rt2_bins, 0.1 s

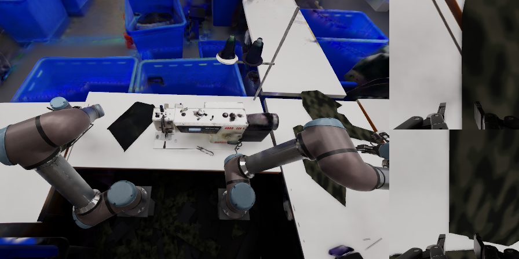R 282 -992 163, 43 4 -90, 22 97 14, 42. L 442 713 40, 9 15 -99, 44 88 17, 42. Camera -159 -49 1065, 52 0 -86, 2 -100 1

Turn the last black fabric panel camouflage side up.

0 128 128 128 128 128 128 134 130 109 134 123 125 127 133
